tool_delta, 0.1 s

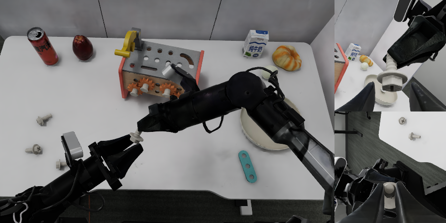R -31 528 207, -82 57 -7, 55 81 18, 10. L -59 555 174, 81 -2 59, 48 -55 -68, 34. Camera 851, 2 91 41, 100 -3 0

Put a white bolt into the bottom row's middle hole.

R500500500500500500490 L500500500500500500499
